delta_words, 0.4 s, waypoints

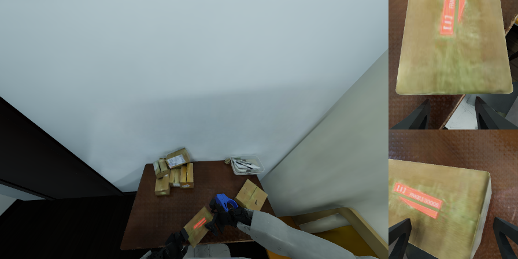R 90 817 118, -67 74 10, 52 37 77, 89. L -52 837 28, 54 76 36, 63 -8 -77, 47. Base. Camera 932, 0 67 74, 100 0 0

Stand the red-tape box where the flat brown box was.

R left 19 down 1 near 14 tipaway 0 close 1 L right 14 up 1 away 10 tipaway 0 open 1 B500500500
